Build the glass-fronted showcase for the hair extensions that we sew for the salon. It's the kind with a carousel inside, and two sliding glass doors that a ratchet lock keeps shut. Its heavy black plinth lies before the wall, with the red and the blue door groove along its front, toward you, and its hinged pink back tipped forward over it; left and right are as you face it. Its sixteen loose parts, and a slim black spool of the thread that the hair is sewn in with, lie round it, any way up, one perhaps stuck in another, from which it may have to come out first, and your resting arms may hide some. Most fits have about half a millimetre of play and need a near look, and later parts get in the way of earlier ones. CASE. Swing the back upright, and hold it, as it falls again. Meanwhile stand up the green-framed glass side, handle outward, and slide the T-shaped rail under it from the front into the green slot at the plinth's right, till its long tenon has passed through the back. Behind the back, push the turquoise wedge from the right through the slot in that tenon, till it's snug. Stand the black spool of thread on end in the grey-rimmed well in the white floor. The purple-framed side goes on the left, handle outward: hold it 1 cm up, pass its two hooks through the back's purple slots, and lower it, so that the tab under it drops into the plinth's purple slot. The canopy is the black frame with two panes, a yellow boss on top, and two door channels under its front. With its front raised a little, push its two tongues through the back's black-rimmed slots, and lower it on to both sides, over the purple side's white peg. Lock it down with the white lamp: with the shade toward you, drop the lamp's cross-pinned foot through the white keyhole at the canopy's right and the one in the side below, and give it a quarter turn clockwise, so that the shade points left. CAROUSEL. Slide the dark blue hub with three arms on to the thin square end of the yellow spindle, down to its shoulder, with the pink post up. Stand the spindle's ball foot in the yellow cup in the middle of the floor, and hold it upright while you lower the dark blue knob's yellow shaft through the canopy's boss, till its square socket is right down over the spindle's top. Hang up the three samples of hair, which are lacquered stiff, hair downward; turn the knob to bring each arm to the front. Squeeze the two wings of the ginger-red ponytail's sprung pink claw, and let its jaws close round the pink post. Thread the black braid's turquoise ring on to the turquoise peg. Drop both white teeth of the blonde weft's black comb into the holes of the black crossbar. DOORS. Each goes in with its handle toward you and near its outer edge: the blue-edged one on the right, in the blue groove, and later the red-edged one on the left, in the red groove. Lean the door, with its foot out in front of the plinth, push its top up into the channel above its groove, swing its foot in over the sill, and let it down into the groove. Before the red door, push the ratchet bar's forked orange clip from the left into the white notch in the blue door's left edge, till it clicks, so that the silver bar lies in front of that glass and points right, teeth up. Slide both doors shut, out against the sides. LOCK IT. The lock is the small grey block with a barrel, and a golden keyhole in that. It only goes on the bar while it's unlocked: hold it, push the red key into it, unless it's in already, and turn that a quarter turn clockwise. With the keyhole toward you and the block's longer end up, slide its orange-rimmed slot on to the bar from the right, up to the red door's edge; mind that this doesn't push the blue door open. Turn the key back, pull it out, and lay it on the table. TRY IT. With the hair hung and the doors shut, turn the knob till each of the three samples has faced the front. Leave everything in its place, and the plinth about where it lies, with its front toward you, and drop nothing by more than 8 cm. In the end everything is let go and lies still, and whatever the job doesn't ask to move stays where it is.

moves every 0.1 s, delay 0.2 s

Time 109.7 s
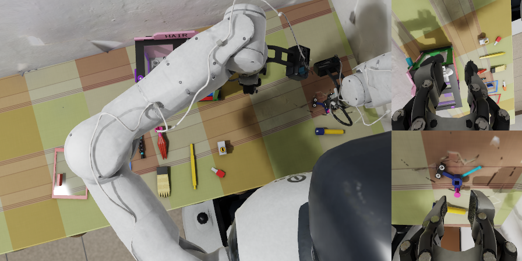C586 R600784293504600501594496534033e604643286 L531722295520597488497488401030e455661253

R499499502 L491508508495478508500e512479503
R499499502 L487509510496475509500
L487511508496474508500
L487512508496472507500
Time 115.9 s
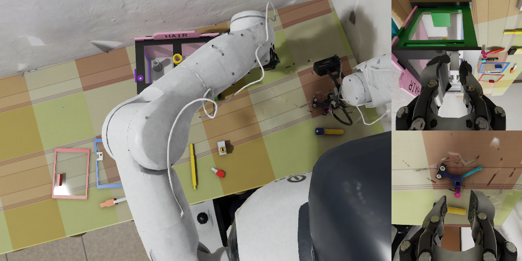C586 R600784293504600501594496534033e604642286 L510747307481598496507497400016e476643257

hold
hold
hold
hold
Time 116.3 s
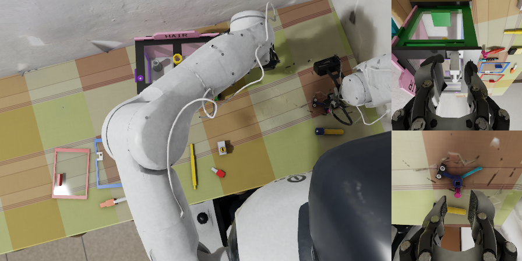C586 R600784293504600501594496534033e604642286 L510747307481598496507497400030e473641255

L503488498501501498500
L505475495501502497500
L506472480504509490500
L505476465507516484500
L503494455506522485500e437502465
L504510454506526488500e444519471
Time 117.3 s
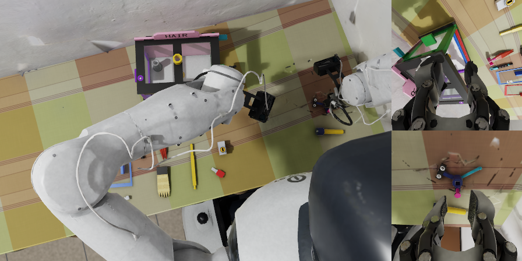C586 R600784293504600501594496534033e604642286 L513745285508599511460513409030e445645240

L499539461499523499500
L498538462497523499500
L494538462494523498500
L490537462492523498500
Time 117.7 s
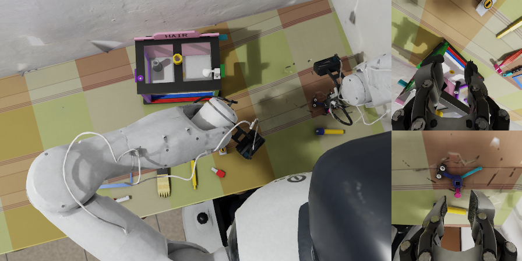C586 R600784293504600501594496534033e604642286 L512760271513599509430516430030e439654238

L484536461488523500500e504500505
L480534462486523501500e513492514
L474531466484523502500
L471530465481521502500
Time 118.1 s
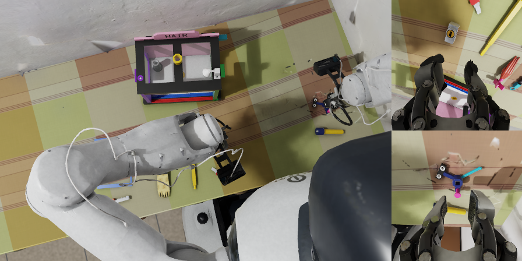C586 R600784293504600501594496534033e604642286 L507775254515598489410509458030e439659239

L470530467481521502500
L471530465481522503500
L483518480489513502500
L495506495497503501500
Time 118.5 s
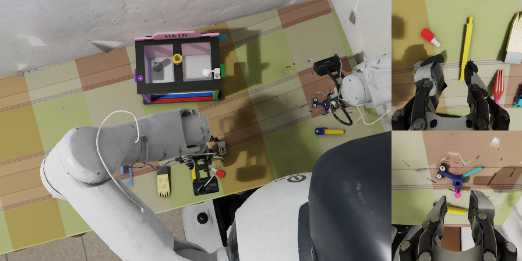C586 R600784293504600501594496534033e604642286 L495786238504591459401499489030e447659247

hold
hold
hold
R499509500 L500509501
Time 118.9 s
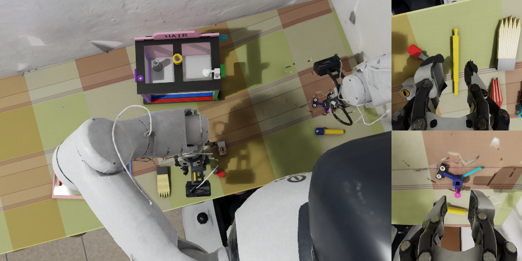C586 R600784293504600501594496534033e604643287 L493788237502590456400498492030e451662250

R499516501 L499516501500500501500
R500517499 L500517500
R500513500 L500513501
R500511500 L500511501
R500509500 L500509500
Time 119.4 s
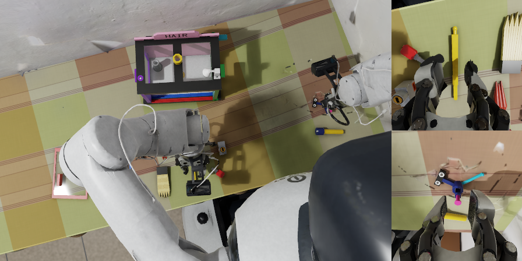C586 R600790294504600501594496534033e603648289 L493794237501590456400497492030e452666251

R500508499 L500508500
R500507499 L500507500
R501507499 L500506500
R501507499 L500506500
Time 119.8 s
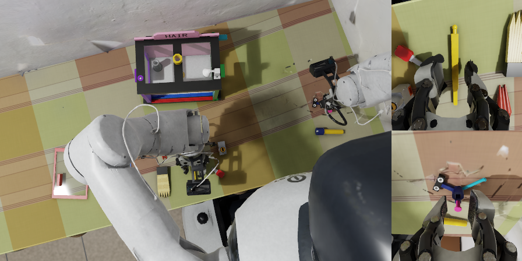C586 R600793294504600501594496534033e603651289 L493797237501590456400497492030e453669252

R500507499 L500506501
R500504499 L500504501
R500502499500501500467 L500502500500500501470
R500501500500501500467 L500501500500500501470
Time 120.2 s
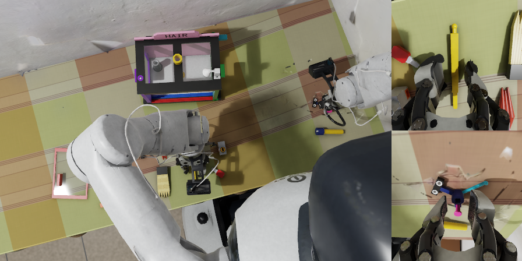C586 R600795294504600501594496534033e603653290 L493799237501590456400497492030e453670252

R500501500500500500481 L501500500500500500483
R500501500500500500484 L501500501500500500490
R500501499500500500484 L500500501500500500490
R500501499500500500484 L500500501500500500490
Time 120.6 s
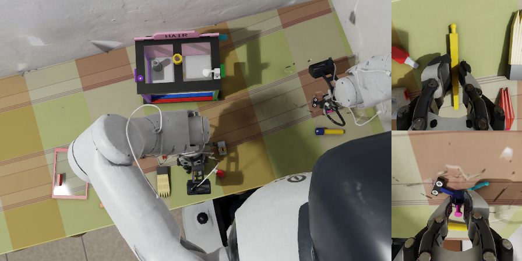C586 R600795294504600501594496533017e603651290 L493799237500590456400496492010e453669252

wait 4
R500487499 L500487500
R500473499 L500473500
R493465502498503500490 L504470507505502500490
R487465503497505501490 L508474514509505501490
R471466504494509503490 L516481526516510503490
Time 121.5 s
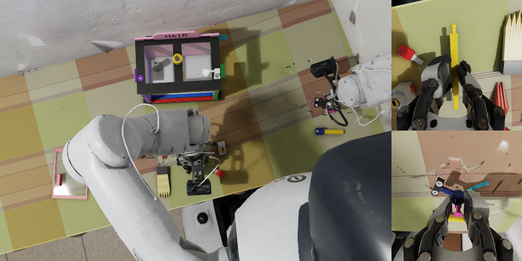C586 R598785293503600498595497530017e604644287 L494790240499592460400496494010e454664252

R460467502490513504490 L522487537523514504490
R453467505490514505490 L528487538525516502490
R454467505491515505490 L529486537525517501490
R454467505491515505490 L532484536525517500490e525487511
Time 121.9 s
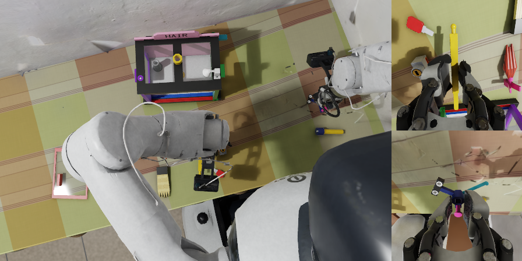C586 R585773293498599484599504513017e605637283 L501786254491599490401492509010e457658254

R455467504490515505490 L534482535525517499490e530485512
R455467504490514505490 L533479532524518499490
R455467504489514505490 L534478529523518499490
R454468504489515506490 L537476528523518497490
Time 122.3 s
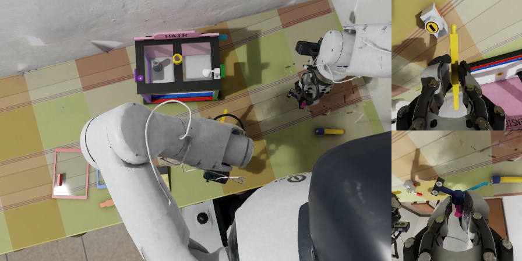C586 R567760294486595471599511489017e605633281 L515779272495595529405486529010e466654257

R455468504490515505490 L538476526522518496491e529488507
R456468502490515505490 L521487512512510498490e529485505
R455468502490514505490 L503496502503503501491
R468485499493509503490 L497500499
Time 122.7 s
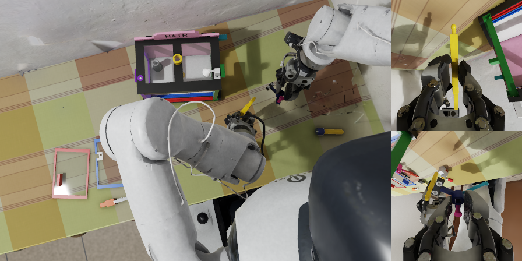C586 R549747295471587460592514464017e605633281 L530770283509583555412480544010e475651259

R479502495497504502490 Le515489500
R492507494 Le515490500
R498502497 L499499501
hold
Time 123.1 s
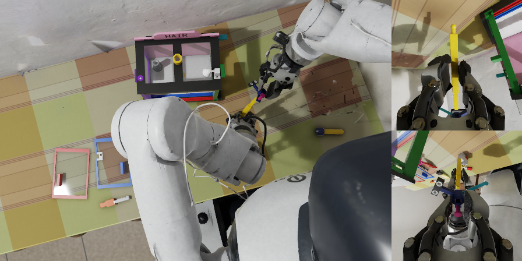C586 R539744294465583457588514455017e603634281 L529770283509583555413480544010e479649259

hold
hold
hold
hold
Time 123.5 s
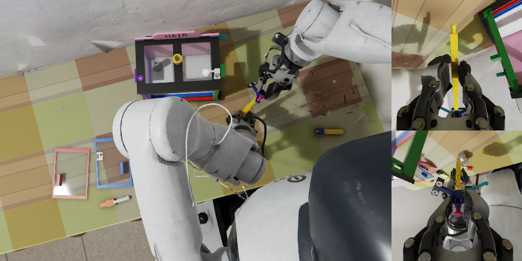C586 R539744294465583457588514455017e603634282 L529770282508583555413480544010e480648259

hold
hold
hold
R498504499501500499490
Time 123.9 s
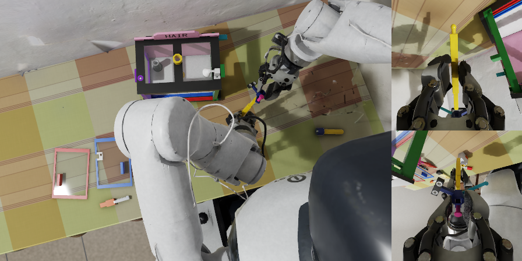C586 R539744294465583457588514455017e603634282 L529770282508583555413480544010e480648259

R497507497
R497507496501500500490
R499506496
R499504496
R498504497
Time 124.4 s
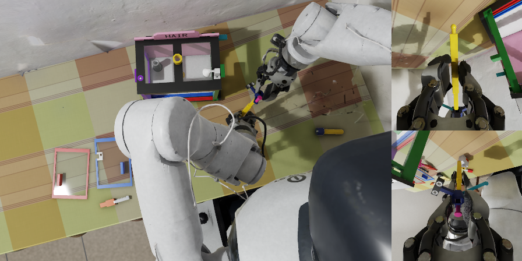C586 R538746293465584459588515455017e602635282 L529770282508583555413480544010e480648259

R498504497
R498505497
R497506497
R498504497
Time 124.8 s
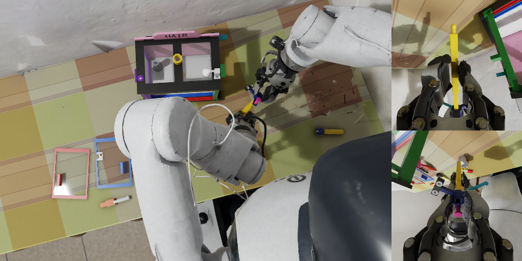C586 R538748292465584459588515455017e601635282 L529770282508583555413480544010e480648259

R500502499
hold
hold
R498504498
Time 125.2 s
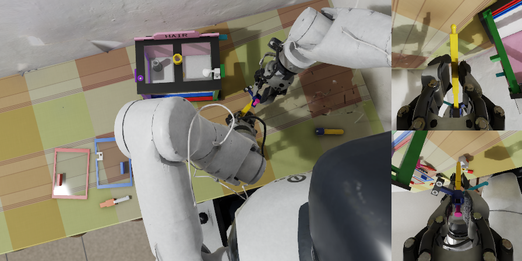C586 R537749292465584459588515455017e600636283 L529770282508583555413480544010e480648259

R497508496
R496510495
R496509496
R497506497
R498505498
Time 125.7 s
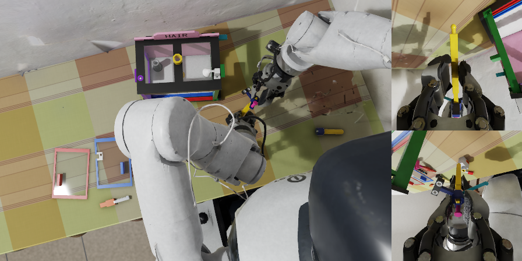C586 R536752290465584459588515455017e599638283 L529770283508583555413480544010e480648259

R497505497
R497506497
R498504498
R498503498
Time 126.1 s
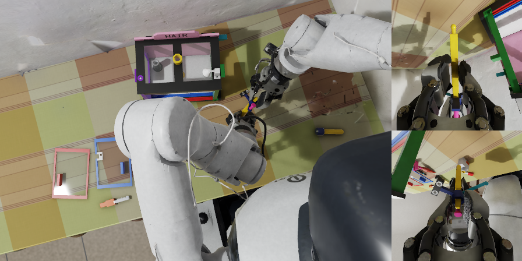C586 R535754289465584459588515455017e599639284 L529770283508583555413480544010e480648259

R498504498
R498503499
hold
hold
